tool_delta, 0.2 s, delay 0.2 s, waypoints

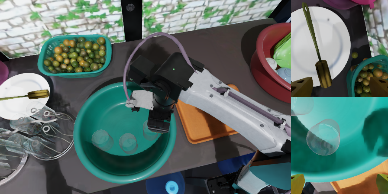R 46 516 188, -3 100 2, 17 -2 99, 84. L -508 475 282, -34 79 50, 7 -51 86, 65. Camera 700, 0 90 43, 100 0 0

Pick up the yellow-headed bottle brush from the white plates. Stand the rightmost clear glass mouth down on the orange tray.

R501485499503501502501 L518500529508502491501
